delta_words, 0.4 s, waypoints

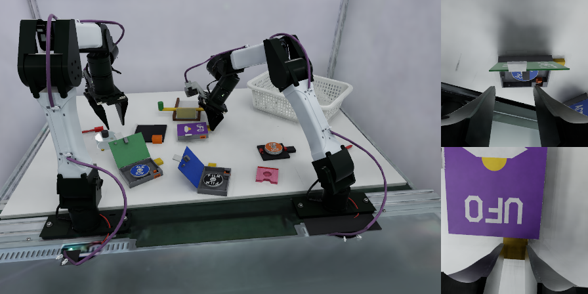R -33 578 991, -54 83 -10, -13 4 99, 24. L -313 475 826, -5 100 6, 81 1 59, 45. Camera 607, 0 56 83, 100 0 0

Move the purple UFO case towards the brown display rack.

R left 10 down 4 away 9 tipaway 2 tipleft 1 close 24 L tipaway 0 open 1
